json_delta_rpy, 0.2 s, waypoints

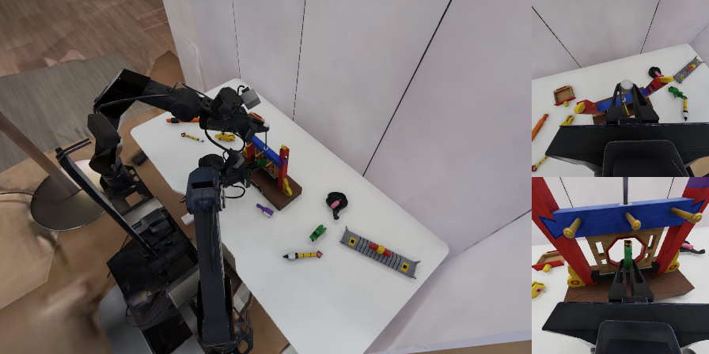R 398 -1 111, 98 -15 -11, -16 -99 -3, 10. L 423 -2 282, 82 -25 -51, -29 -96 0, 18. Camera 30 -471 900, 37 43 -82, 76 -65 0

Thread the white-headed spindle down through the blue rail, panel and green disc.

{"right": {"position": {"x": 5.4, "y": -0.5, "z": -1.3}, "rotation": {"roll": 0.4, "pitch": -0.5, "yaw": -0.1}, "grip": 0.00}, "left": {"position": {"x": 0.1, "y": 0.0, "z": 0.3}, "grip": 0.00}}
